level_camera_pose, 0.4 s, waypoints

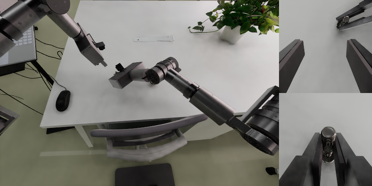R -95 517 432, -54 65 54, 71 0 71, 9. L -151 433 439, 32 93 19, 50 0 -86, 37. Camera 560, 4 85 53, 100 -5 0
R476629358446565554571500571009 L462608360532593519550500414037

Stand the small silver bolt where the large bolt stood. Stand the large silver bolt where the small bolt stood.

R476630358446565554571500571029
